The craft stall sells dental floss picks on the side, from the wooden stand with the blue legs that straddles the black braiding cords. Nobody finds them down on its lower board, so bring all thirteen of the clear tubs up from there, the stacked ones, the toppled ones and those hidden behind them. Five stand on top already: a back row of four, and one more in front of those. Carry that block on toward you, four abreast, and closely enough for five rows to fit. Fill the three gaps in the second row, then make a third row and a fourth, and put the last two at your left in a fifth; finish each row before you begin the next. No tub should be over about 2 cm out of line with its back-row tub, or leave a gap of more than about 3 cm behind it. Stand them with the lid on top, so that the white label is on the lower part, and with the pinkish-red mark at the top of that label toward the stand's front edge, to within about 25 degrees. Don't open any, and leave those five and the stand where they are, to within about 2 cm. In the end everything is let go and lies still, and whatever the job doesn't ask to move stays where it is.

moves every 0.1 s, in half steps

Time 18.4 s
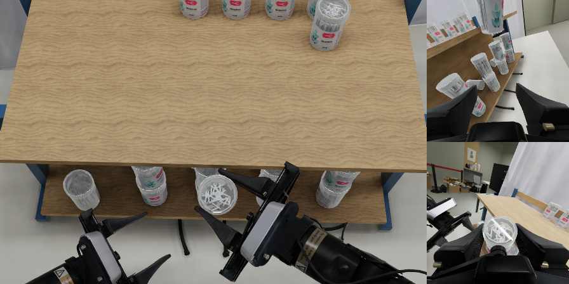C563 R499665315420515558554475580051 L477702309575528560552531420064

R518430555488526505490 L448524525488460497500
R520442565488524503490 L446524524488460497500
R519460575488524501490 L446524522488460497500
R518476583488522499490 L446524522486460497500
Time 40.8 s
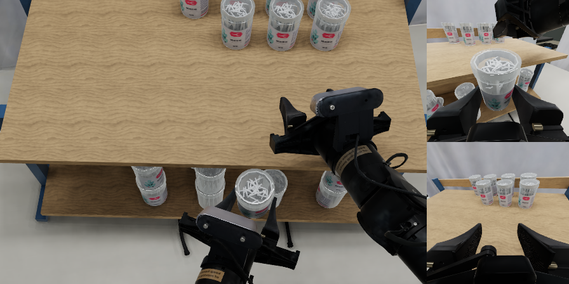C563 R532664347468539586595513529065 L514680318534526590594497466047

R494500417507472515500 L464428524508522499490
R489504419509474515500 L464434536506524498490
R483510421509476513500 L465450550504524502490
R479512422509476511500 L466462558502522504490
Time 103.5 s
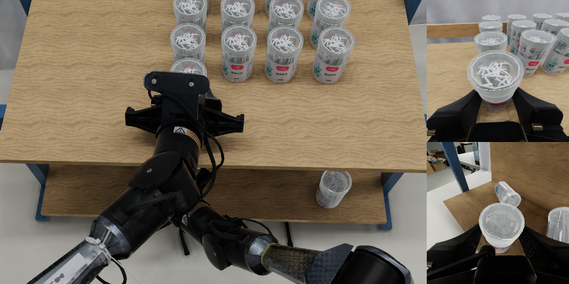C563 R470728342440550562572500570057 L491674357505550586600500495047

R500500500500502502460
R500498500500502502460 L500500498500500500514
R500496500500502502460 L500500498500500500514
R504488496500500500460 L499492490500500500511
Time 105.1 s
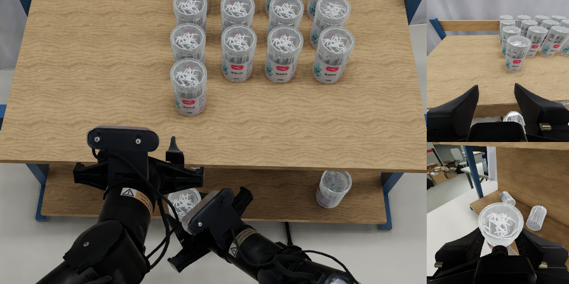C563 R486704322433546558568507573049 L476669331504553585600498497059

R540428467494492506490 L446542444492494493500
R540426471496494506490 L455554451492496495508
R540426475494496504490 L465562458492496497508
R540424479 L476570468494498500500
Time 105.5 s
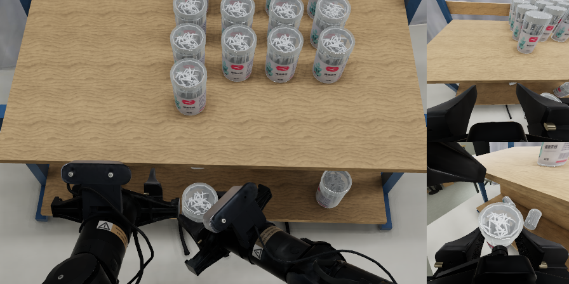C563 R492692318430546555566512574049 L468678323503557582600496500066

R537420484496500502490 L486574475494498502500
R532412494500504502490 L499576486494498502500
R532410500500506500490 L511576493494496504500
R534410508502510498490 L522576501494494506500
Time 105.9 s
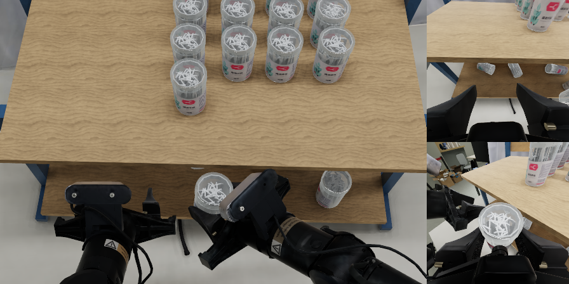C563 R497679317431548555567514573049 L467691321500559581600497502066

R537412515502512496490 L530578506492494505500
R538418529504516496490 L535576510492494505500
R537424541504518494490 L537574513493492508500
R536442557506522494490 L541572517493492508500
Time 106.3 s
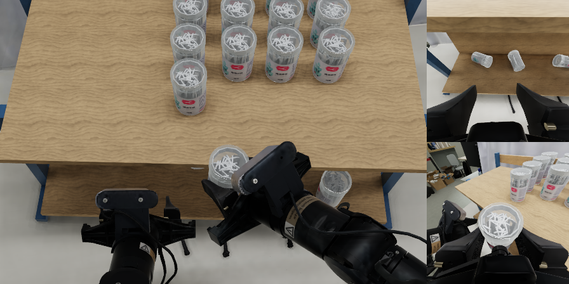C563 R502668321436548560573511568049 L472702323495563578600501505066

R535458569507522492490 L543568521496490506500
R533480578505522490490 L542560525496490506500
R530494584503522488490 L542558527498490506500
R527498578505520490490 L542552533498488506500
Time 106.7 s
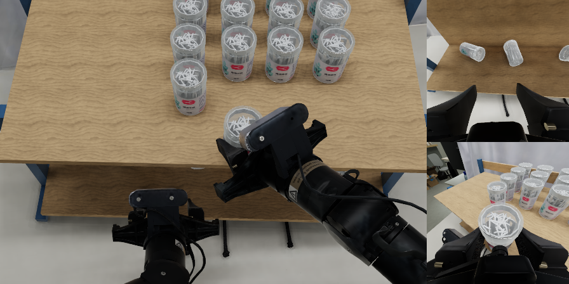C563 R508663335448549570582506557049 L481716327490566574599504509066

R525500574505518490490 L541548539500486504500
R520500559505514492490 L539538549500486504500
R517498549504512494490 L536528555500486502500
R510498531502508496490 L521514540500488502500
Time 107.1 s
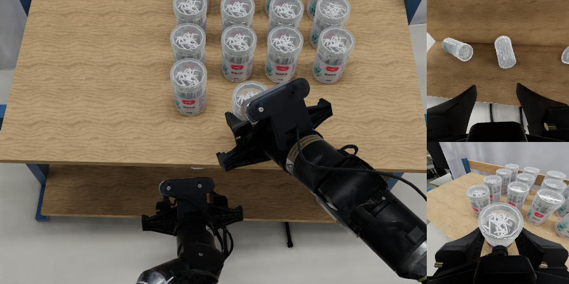C563 R511664344455550574586502551049 L489723334488567574599504513066

R507496520 L514506537500488502500
R505496512 L510502537500488502500
R505496510 L510500537498488502500
R504496506 L502498524498490504500
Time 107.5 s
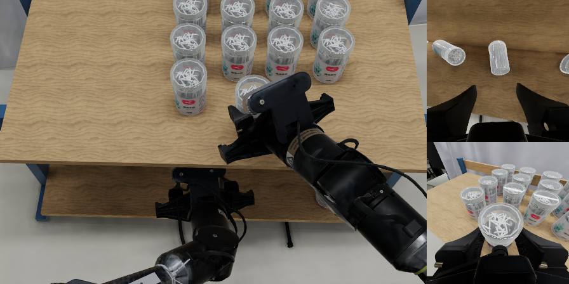C563 R512664347457550575587502549049 L494724340486567573599502517066

R502496504 L499498518498490504500
R500494502 L499496518498490504500
R500494502 L499496518498490502500
L497496516498492502500
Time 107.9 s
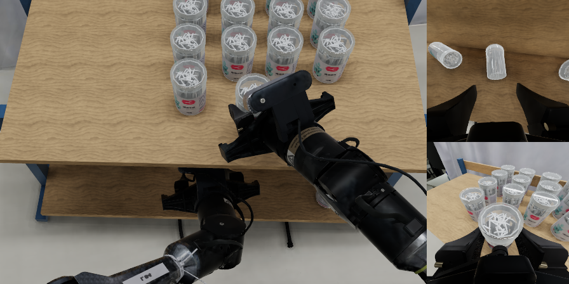C563 R512663347457550575587501549049 L496723344485567572598502519066

L493498510498492502500
L493496510498494504500
L495496510498494504500
L497496512498492504500
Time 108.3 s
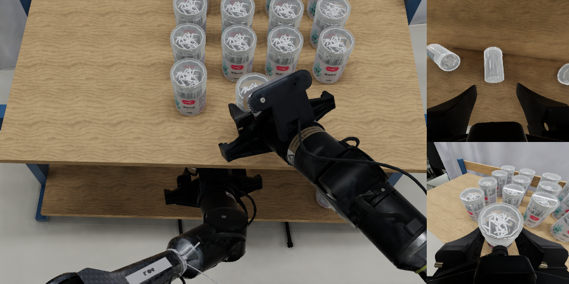C563 R512663347457550575587501549049 L497723347484568572598501520066

L495498508498492502500
L492500503498494504500
L488500499500494504500
L488500497500494504500
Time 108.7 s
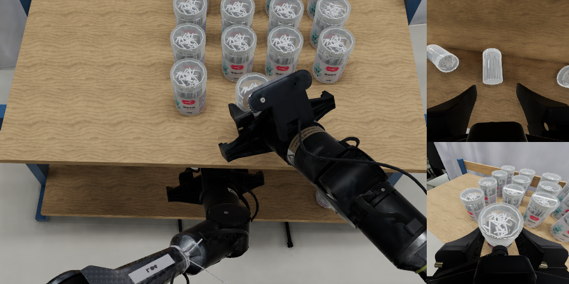C563 R512663347457550575587501549049 L497723348484568572598501520066

L488500497500494504500
L490500497500494504500
L492500497
L496498498
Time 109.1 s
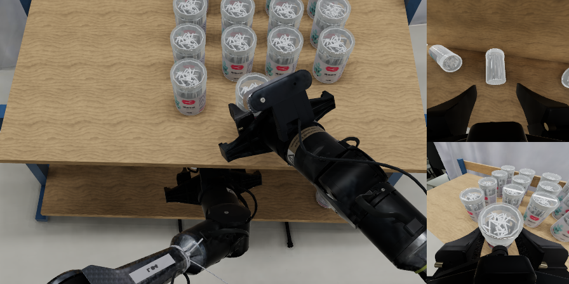C563 R512663347457550575587501549049 L496723348481567572597503523066

hold
hold
hold
hold
R493504512 L497512512
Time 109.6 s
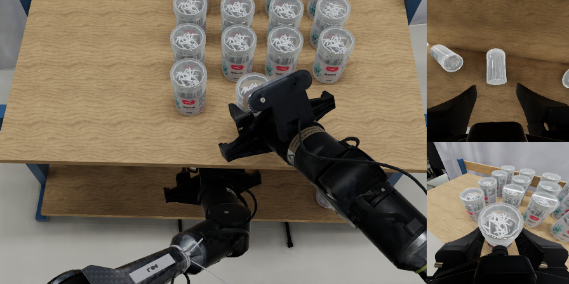C563 R512663347457550575587501549049 L496723348481567571597503523066

R486506523 L494522526
R479512537 L491536540
R475514542 L489542549
R477514539 L493536548
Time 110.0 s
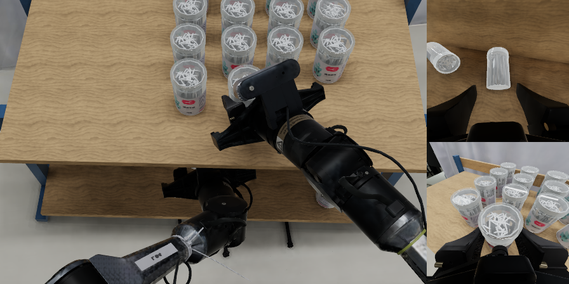C563 R509666353458552575588501548049 L493729353479568570597504525066

R478512535 L495528540
R482510523 L500520532
R487508515 L502516526
R491502507 L505510518
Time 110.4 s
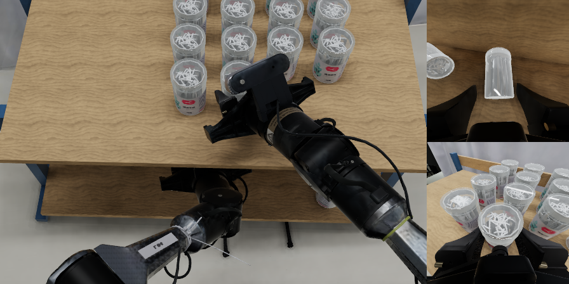C563 R507669356458552575587501549049 L492732357479568570597504525066

R496500506 L505504510
R498500504 L506500506
L506498506
L506498506
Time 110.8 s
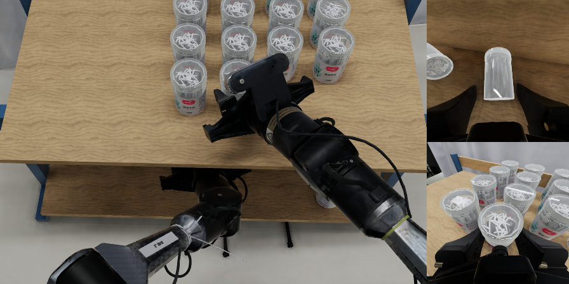C563 R507669357458551575587501549049 L492733357479568570597504525066

L506500506
L504500506500502498460
L502500504500500498460
R500502498500500500514 L502498502500500500460
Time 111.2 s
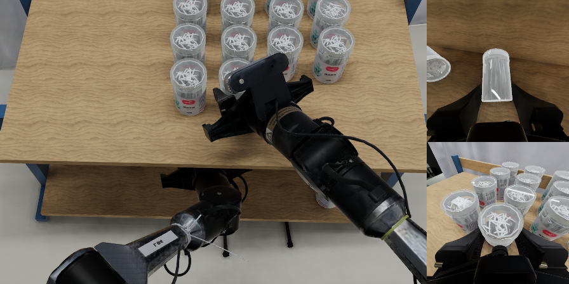C563 R506669357457550575587501549050 L493733358481568571597503524047

R502500496500500498512 L500498498500500500460
R505492490500500500509 L502488494500500500460
R509488483 L503478490500500500460
R516478469 L506464476
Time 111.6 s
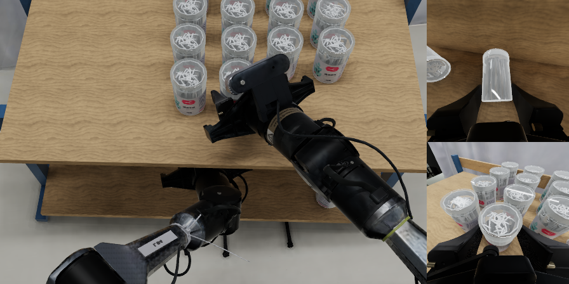C563 R507668356457550575587500549060 L493732358481568571597502524047

R523468457 L506452464
R528462444496500500500 L510452443498498500490
R532460434494500502500 L511460427496498500490
R525464429485502511500 L510480412492498493490
